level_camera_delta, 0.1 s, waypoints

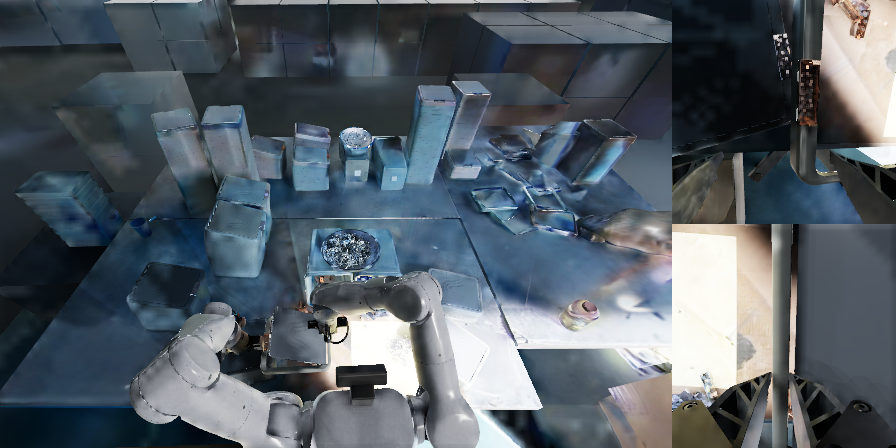R -35 1050 429, 0 100 0, -100 0 -5, 12. L -302 1014 346, 18 98 2, 98 -18 4, 83. Camera 1269, 0 72 69, 100 1 0

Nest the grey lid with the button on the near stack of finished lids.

R500500499501501500488 L506517497500500500501
